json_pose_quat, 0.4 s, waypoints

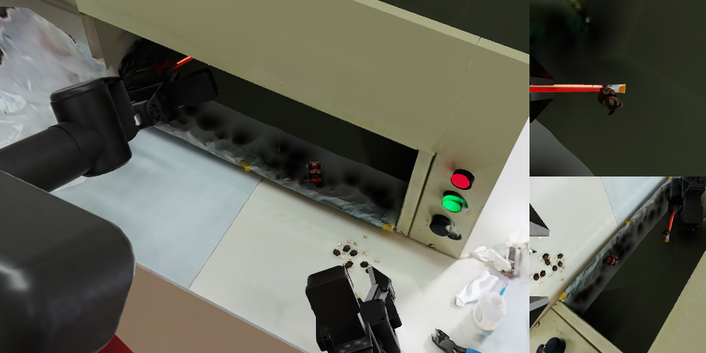R 396 -123 126, 76 41 -50, 61 -72 33, 58. L 664 333 34, 85 25 -46, -28 -52 -81, 7. Camera 6 -209 956, 49 26 -83, 47 -88 0
{"right": {"position": [0.396, -0.123, 0.126], "rotation": [0.027, -0.782, -0.371, -0.500], "gripper": 0.058}, "left": {"position": [0.664, 0.333, 0.034], "rotation": [0.339, -0.777, 0.353, -0.395], "gripper": 0.007}}

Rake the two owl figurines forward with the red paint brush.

{"right": {"position": [0.397, -0.123, 0.126], "rotation": [0.026, -0.782, -0.371, -0.500], "gripper": 0.059}, "left": {"position": [0.646, 0.291, 0.032], "rotation": [0.296, -0.737, 0.433, -0.426], "gripper": 0.000}}
